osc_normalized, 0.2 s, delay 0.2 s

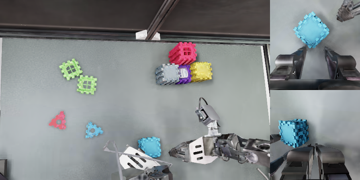R 82 -53 30, 1 56 -83, 4 -83 -56, 0. L 60 39 42, 10 -10 -99, -67 -74 1, 35. Camera 144 192 713, 16 -20 -96, -5 -98 20

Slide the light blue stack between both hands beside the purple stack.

[-0.003, 0.000, -0.003, 0.000, 0.000, 0.000, 1.00, 0.000, 0.000, 0.000, 0.002, -0.007, 0.003, -0.23]
